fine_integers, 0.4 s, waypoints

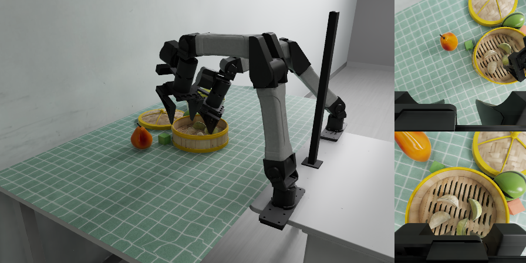R 377 47 50, 39 12 -91, 29 -96 0, 45. L 369 262 165, 33 -8 -94, -40 -92 -6, 74. Camera -237 1135 594, 49 -77 -41, -85 -53 0
37680,4716,4986,-29772,-4389,-6403,4458,36867,26210,16538,30138,-6440,5470,7400

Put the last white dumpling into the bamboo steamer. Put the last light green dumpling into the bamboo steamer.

37276,4209,8308,-29894,-4386,-6336,4448,35946,26950,17063,30156,-6348,5531,7358
